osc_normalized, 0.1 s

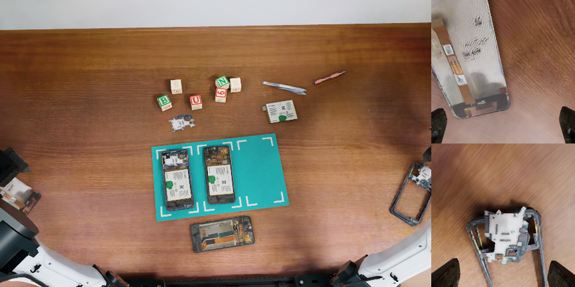R 270 -524 67, 0 -1 -100, -74 -67 1, 66. L 265 513 71, 6 -6 -100, 73 -68 8, 83. Camera 37 46 907, 35 -3 -94, -3 -100 1

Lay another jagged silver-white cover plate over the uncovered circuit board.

[0.000, 0.003, -0.002, 0.000, 0.000, 0.000, -0.41, 0.004, 0.038, -0.001, -0.005, 0.023, 0.025, -0.82]
